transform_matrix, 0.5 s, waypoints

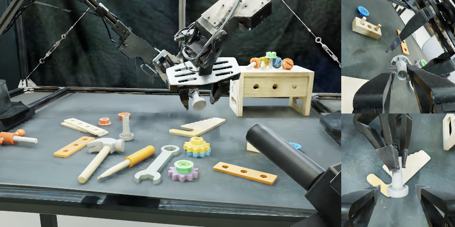R -9 -84 84, 65 11 -75, 31 -94 12, 52. L 27 -69 98, -75 -61 -25, -58 45 68, 13. Camera -755 -118 270, 95 13 -27, 13 -99 0
right matrix: 0.696 0.306 0.649 -0.009 0.311 -0.944 0.111 -0.084 0.647 0.125 -0.752 0.084; gripper: 0.052
left matrix: 0.304 -0.585 -0.752 0.027 -0.653 0.447 -0.612 -0.069 0.694 0.677 -0.246 0.098; gripper: 0.013

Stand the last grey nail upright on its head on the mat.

right matrix: 0.667 0.389 0.635 -0.068 0.370 -0.913 0.171 -0.114 0.647 0.121 -0.753 0.125
left matrix: 0.231 -0.667 -0.708 0.040 -0.692 0.399 -0.602 -0.065 0.684 0.629 -0.369 0.116; gripper: 0.000
